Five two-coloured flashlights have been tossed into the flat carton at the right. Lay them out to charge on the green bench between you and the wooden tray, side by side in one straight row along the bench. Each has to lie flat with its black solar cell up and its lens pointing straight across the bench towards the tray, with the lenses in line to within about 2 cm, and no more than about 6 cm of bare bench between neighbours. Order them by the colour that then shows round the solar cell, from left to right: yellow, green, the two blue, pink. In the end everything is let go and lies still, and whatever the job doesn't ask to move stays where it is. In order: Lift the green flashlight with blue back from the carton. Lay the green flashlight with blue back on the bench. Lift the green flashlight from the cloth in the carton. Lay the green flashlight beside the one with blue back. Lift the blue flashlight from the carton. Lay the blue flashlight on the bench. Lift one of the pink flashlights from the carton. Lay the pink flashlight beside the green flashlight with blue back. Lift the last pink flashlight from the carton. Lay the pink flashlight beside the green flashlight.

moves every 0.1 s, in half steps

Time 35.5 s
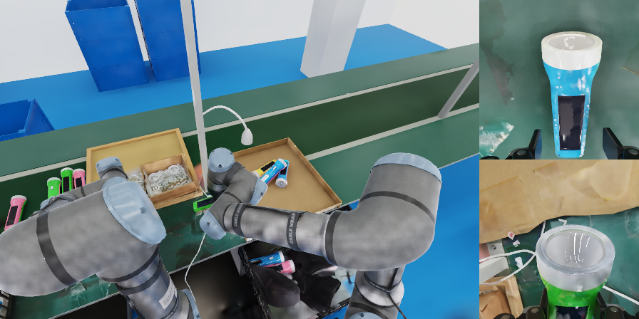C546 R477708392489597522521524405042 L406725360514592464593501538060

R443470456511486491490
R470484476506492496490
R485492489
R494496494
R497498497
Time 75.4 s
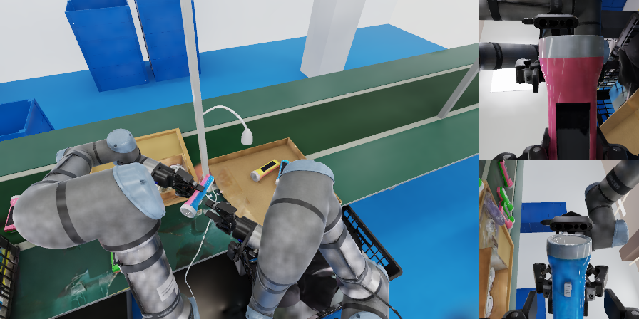C546 R474677366414491551509400496066 L471676379592519465482598508041

L485518463533516502490
L475528439552526502490
L464542417570536504490
L452554400587546505490
L441568390599556507490
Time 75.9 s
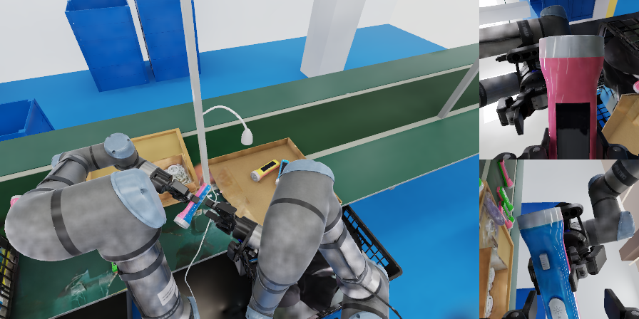C546 R474677366414491551509400496066 L467681369586531460484591537041

L430578385605564507490
L421584386606570509490
L415588393602574510490
L412586402594576514490
L414580415584574515490
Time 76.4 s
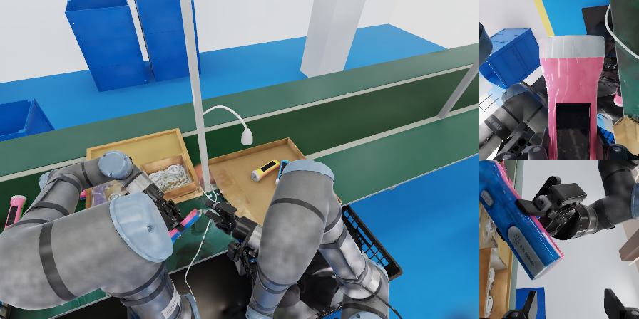C546 R474676366414490551509400496066 L455693353568558456503558581041

L420570430571566515490
L432558444556556514490
L448542460541542511490
L466528474527528507490
L482516486515516505490
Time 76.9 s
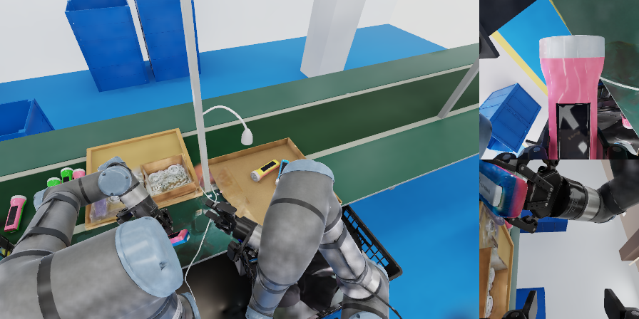C546 R474677366414491551509400496066 L446701345552574458524534591041

L490508492508508502490
L497504495504504501490
hold
hold
hold
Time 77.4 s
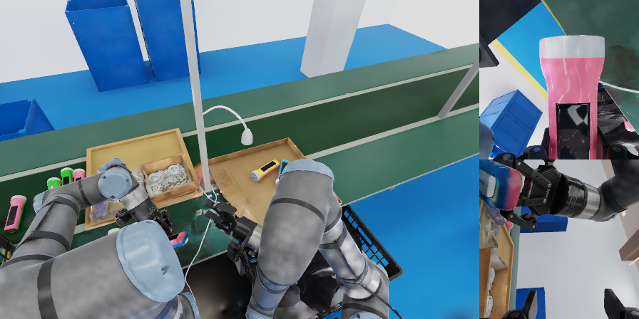C546 R474677366414491551509400496066 L445702345551576459526532591041

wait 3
L499504504502502501490
L497516510508510502490
L493536521517520506490
L490558532528534511490
L485578546539546515490
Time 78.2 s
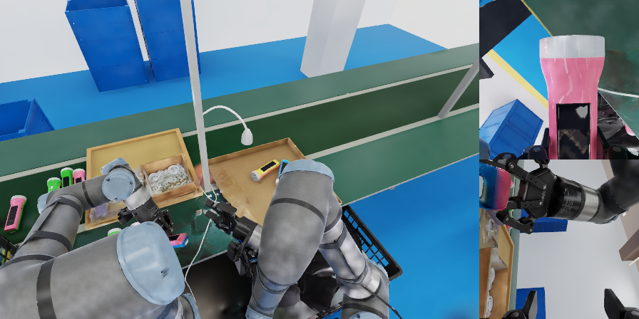C546 R474677366414491551509400496066 L444706346546580460532527591041

L485592560548558520490
L485598573554568522490
L489600585559576525490
L494594590561582526490
L501584595562584529490
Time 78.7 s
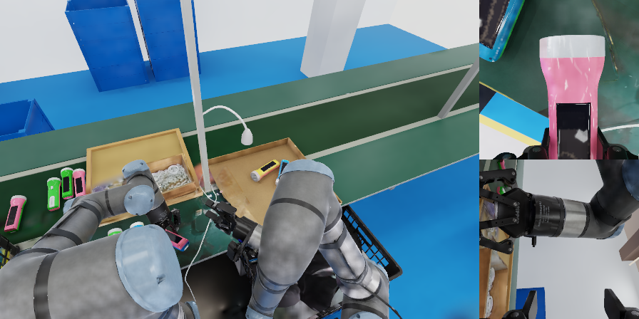C546 R474677366414491551509400496066 L442719356526592471557509582041

L507572595560584530490
L515556591558580529490
L519542584552572527490
L521530572546564526490
L519520559537552521490
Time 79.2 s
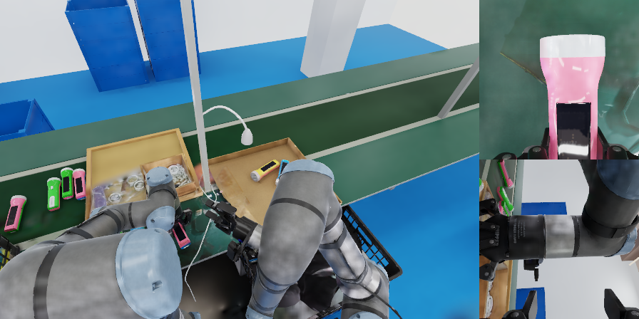C546 R474677366414491551509400496066 L444728370503600497587499550041

L516512543527538515490
L510508526518524510490
L508504515511514506490
L504504508505506504490
L503502503
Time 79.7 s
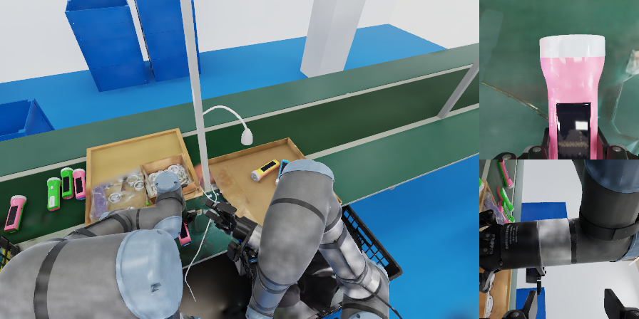C546 R474677366414491551509400496066 L445729375498600506592500538041

hold
hold
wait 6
L498512499501500498490
L498522499499500497490
L496530499499502496490
